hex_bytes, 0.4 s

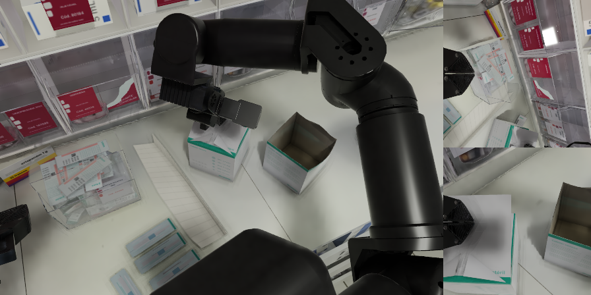R 7 614 569, 23 82 53, -32 58 -75, 0. L -294 460 218, -1 61 80, 100 0 1, 0. Camera 796, 1 79 61, 100 -1 0

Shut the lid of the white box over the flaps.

7FF7B89197FF8017FFFFF800800800800800800FFF
